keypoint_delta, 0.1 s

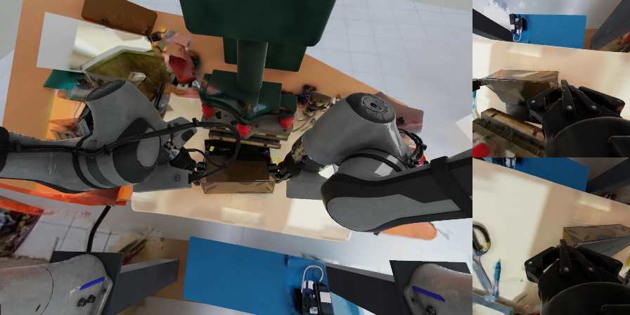R 124 565 185, -23 97 -2, -97 -23 1, 0. L -127 562 178, 26 95 -16, -96 27 0, 0. Camera 605, -1 91 42, 100 1 0

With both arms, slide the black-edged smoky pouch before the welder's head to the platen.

R504491496499500503490497502 L518498500495501500503499500
